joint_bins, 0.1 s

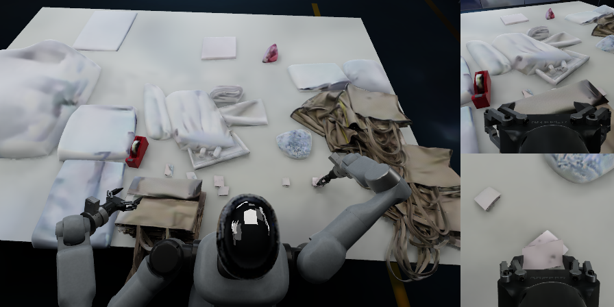R joints 47 45 -140 71 89 -15 -34, 518 -475 72, 19 15 -97, 64 -77 0, 66. L joints 142 -54 -114 -121 -52 34 53, 295 467 320, 76 -30 -58, -37 -93 0, 102. Camera -155 41 1343, 55 1 -84, 3 -100 2

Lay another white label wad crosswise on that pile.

121 132 128 117 119 140 116 156 128 128 128 128 128 128 128 255
